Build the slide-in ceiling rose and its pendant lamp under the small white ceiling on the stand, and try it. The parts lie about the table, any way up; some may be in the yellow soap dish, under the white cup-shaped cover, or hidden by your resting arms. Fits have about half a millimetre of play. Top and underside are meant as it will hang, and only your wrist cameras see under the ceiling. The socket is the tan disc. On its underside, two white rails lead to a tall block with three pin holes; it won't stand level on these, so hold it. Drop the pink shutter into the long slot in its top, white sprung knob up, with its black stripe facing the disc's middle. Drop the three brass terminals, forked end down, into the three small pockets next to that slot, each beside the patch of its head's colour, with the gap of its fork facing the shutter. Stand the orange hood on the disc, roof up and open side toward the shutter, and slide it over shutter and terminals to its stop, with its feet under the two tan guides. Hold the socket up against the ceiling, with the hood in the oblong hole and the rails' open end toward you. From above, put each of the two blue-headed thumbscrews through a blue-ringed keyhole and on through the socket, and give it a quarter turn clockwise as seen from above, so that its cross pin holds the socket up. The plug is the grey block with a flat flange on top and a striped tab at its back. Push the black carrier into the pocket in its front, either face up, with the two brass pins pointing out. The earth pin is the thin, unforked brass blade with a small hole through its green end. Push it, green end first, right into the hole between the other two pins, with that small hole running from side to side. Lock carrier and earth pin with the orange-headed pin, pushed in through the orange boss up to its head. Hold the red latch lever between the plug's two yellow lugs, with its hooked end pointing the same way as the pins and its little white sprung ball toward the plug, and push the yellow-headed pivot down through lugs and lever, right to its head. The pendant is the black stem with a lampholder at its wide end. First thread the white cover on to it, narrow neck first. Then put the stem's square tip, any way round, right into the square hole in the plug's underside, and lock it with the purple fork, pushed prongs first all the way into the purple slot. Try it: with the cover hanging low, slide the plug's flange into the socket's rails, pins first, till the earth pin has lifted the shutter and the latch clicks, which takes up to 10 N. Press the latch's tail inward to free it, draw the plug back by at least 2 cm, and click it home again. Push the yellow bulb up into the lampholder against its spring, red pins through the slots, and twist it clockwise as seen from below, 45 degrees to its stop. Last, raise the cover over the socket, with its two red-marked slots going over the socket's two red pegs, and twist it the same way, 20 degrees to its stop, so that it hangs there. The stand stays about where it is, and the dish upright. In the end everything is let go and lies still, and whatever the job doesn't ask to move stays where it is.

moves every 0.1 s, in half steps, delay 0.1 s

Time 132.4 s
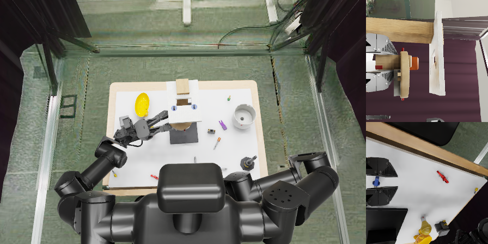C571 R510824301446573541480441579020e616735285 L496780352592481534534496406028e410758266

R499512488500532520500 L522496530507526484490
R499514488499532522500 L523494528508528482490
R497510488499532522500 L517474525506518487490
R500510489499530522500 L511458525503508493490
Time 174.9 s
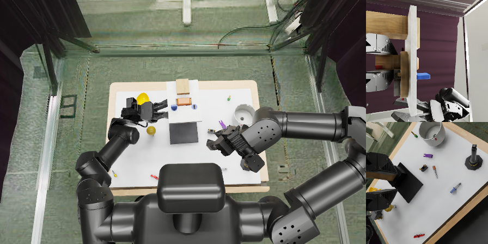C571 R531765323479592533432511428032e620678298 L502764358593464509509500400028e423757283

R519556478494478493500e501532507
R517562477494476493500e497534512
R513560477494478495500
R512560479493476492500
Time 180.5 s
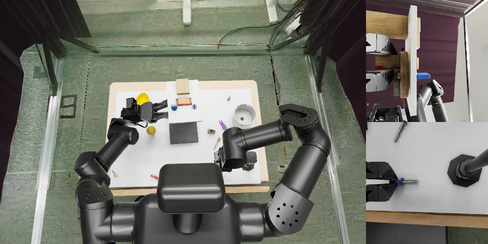C571 R541832307489599501504501400008e600708315 L502764358593465509509500400028e423757283

R502470496496512505494 L504498502
R503472497493524510494
R502484501493532515494
R507490499492536514494
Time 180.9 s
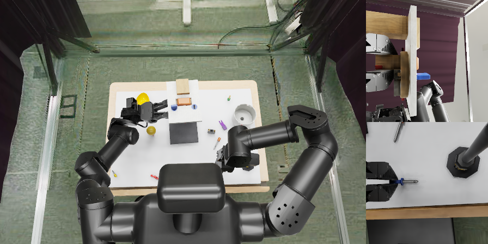C571 R541828306484599499493498400008e606707311 L502764358593465509509500400028e423757283

R504492495492534514494
R501492498492534514494
R502494496490536513494
R502494501492536514494
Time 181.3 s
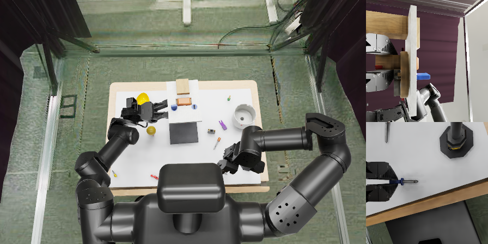C571 R541826304474597497470489405008e616707303 L502764358593465509509500400028e423757283

R504494502492534514494
R504494502491534516494
R501496503491536516494
R502498501490536513494
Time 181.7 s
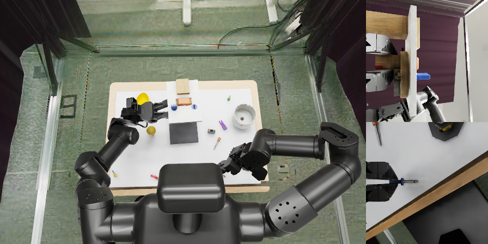C571 R541825304463593498450478416008e623707295 L502764358593465509509500400028e423757283

R502498501490534513494
R503498503492534514494
R503498503490536513494
R502498501489534515494
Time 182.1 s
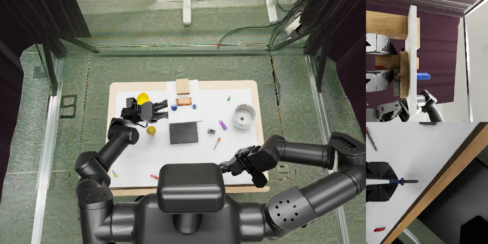C571 R540824304454589502434467433008e628708287 L502764358593465509509500400028e423757283

R501500503491534516494
R505502502492534514494
R504504500490534513494
R506504501489534515494
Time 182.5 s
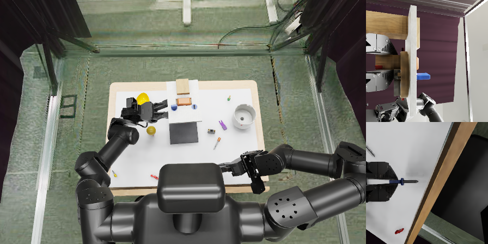C571 R540824305445583509424455452008e631709281 L502764358593465509509500400028e423757283

R507506499489534515494
R509508500490534513494
R508508497490534513494
R510508498489534515494
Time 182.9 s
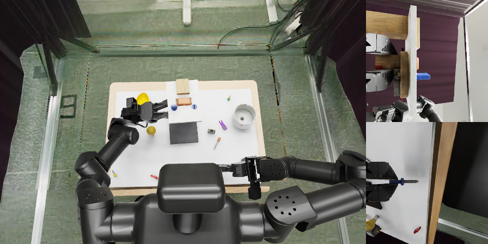C571 R540824306440578517421444475008e633710276 L502764358593465509509500400028e423757283

R510508498489534515494
R512510499492534514494
R512510499491532516494
R515514496489532515494
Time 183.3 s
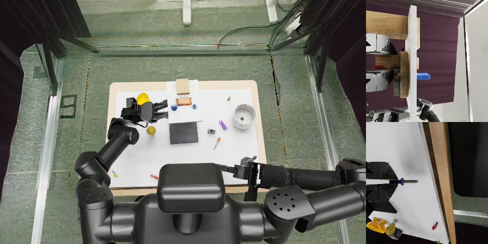C571 R541825307436572528425434497008e634711273 L502764358593465509509500400028e423757283

R513514499490534513494
R511512496491532516494
R509512495490532517494
R511516496493522510494
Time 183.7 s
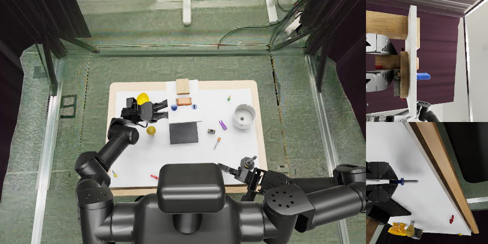C571 R543827309436566539435426519008e634714271 L502764358593465509509500400028e423757283

R505518494496510505494e496516494
R503516497497508503494e496516494
R502516501496510505494
R502514501498508505494
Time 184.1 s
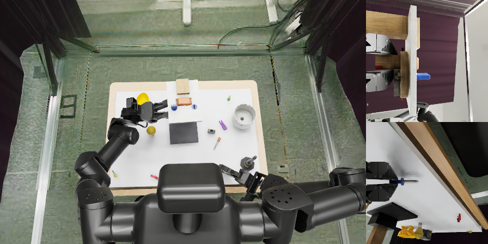C571 R545830308437565543440425527008e633717270 L502764358593465509509500400028e423757283

R501508503
hold
hold
hold
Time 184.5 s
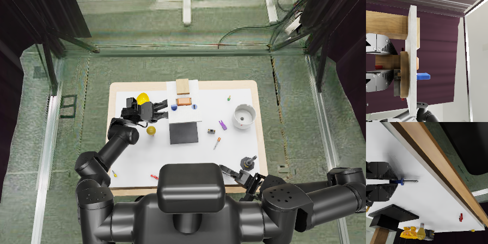C571 R545832308437564544442424529008e632718271 L502764358593465509509500400028e423757283

hold
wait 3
R500500500500500500516 L499498497
R500500500500500500516 L497496497
R500500500500500500513 L499496497
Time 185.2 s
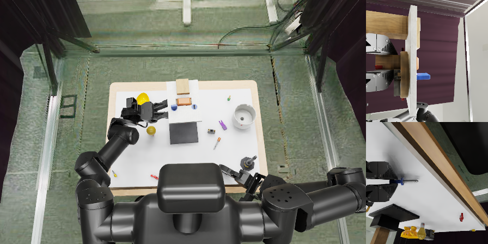C571 R545832308437564544442424529013e632718271 L502764358593465509509499400028e423757283

R500500500500500500506 L499496497
R512482492496500498500 L499496497
R524462485493500497500 L499496497
R520472496483496490500 L499496497
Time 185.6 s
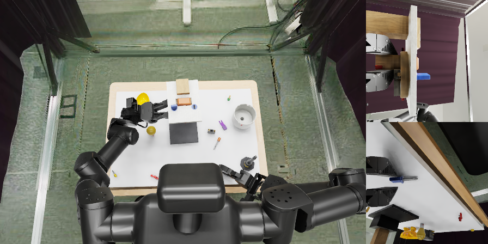C571 R546830306438566542442425531022e633716270 L502764358593465509510499400028e422757282

R505492509472494485500 L499496497
R490484526470494484500
R490476526470494484500
R488468527469494486500
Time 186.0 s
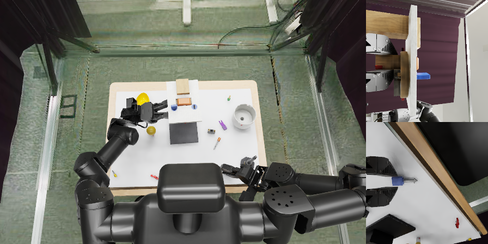C571 R547828306445580524432441544022e635710269 L502764358593465509510499400028e422757282

R488464525468494488500
R488464527470494489500
R492470527468494488500
R492476523467492490500
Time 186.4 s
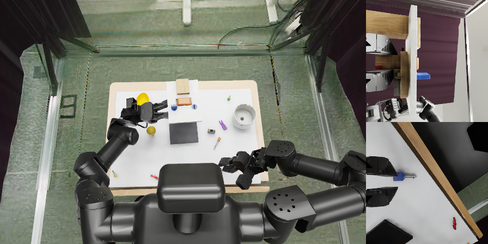C571 R546823308453588499426461554022e633709276 L502764358593465509510499400028e422757282

R494480524467490491500
R497488521467490491500
R499492522467490491500
R499500517467490491500
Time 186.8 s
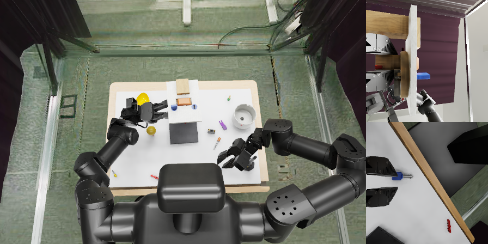C571 R545820310460588473420481557022e627712287 L502764358593465509510499400028e422757282

R499504517467490491500e442538559
R499512508476492494500e457536537
R497518503490496498500
R499518493495498498500
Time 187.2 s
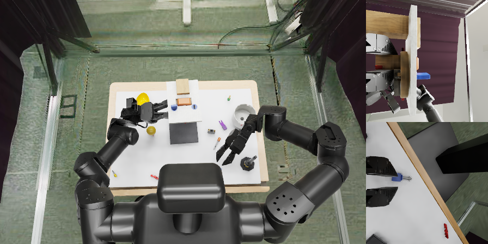C571 R545821312466582454416496554022e617718297 L502764358593465509510499400028e422757282

R498514495494498499500
R498514495494498499500
R501516494495498498500
R501512494
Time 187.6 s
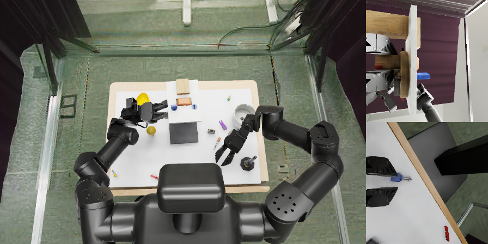C571 R544824312467581451416499554022e614720299 L502764358593465509510499400028e422757282

R501506494
R502502496
R502502496
R502502496
R502500496
R502500496
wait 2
R504512491498506499518 L500500500
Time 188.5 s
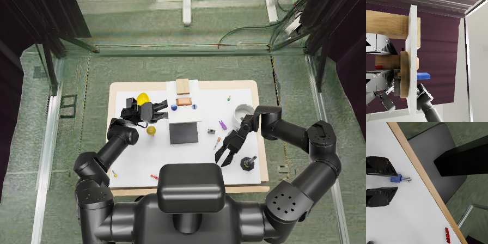C571 R544825311468580450415500553022e613722300 L502764358593465509510499400028e422757282

R504524486498512499518 L499502502
R506530481500514500514
R506526483500512500506
R507518485498508499500
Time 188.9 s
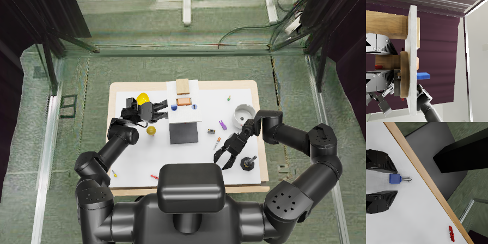C571 R544829309464580452420500559039e615723298 L502764358593465509509499400028e423757283

R502516490
R501514494
R500514496
R497514497
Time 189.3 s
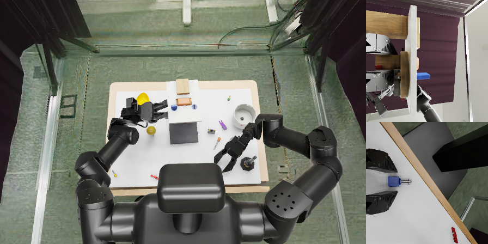C571 R545832307463580452421500561040e615724297 L502764358593465509509500400028e423757283

R498514495
R498514495
R500510496
R501504498
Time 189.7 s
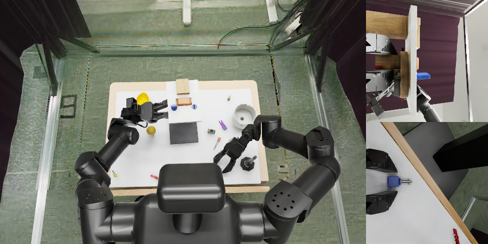C571 R544834307463580452421500561040e614725297 L502764358593465509509500400028e423757283

hold
hold
R500500500501500498471 L502500501
R500500500501500498471
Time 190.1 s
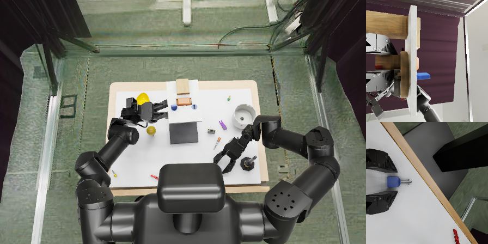C571 R544834306463580452421501561037e614725297 L502764358593465509509500400028e423757283

R500500500502500501477
R504502502500500500488
R504502502500502500488
R504502502500502500488
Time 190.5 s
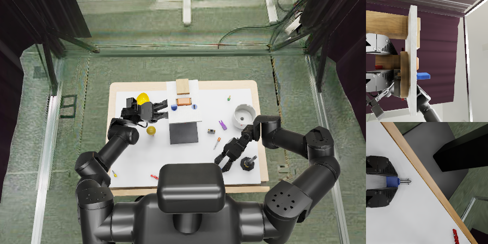C571 R544834306463580453421500561024e614725297 L502764358593465509509500400028e423757283

hold
hold
hold
R502474501503500499490 L501498498
R504448502504498500490 L501496498
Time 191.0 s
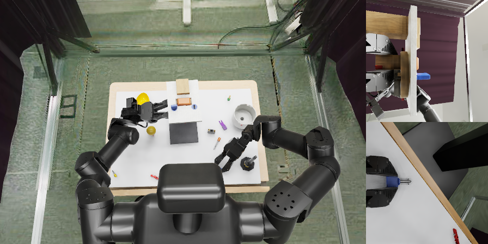C571 R544834306463580453421500562024e615724297 L502764358593465509509499400028e423757283

R503434512516490507490 L500496500
R503438523529482513490 L500496500
R502446525533480515490 L500496500
R502452525531480514490 L500496500
